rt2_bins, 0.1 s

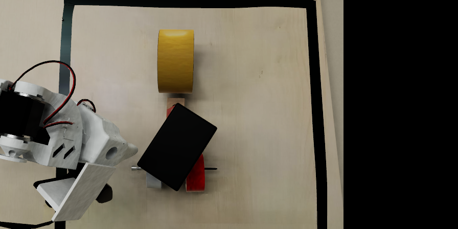R 222 -47 119, 41 -9 -91, 73 -57 39, 71. Camera 286 -73 549, -1 14 -99, 100 1 -1

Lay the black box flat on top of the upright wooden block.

0 129 128 129 128 128 128 97
